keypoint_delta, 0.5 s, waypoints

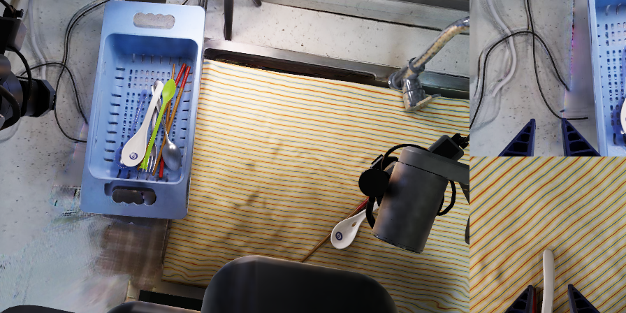R 281 990 146, 25 94 23, 67 0 -74, 30. L -321 904 290, 5 93 37, 99 0 -15, 24. Camera 1056, 0 98 20, 100 0 0

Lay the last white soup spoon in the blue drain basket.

R497554502499499504503499495 L500500500505500499496500500
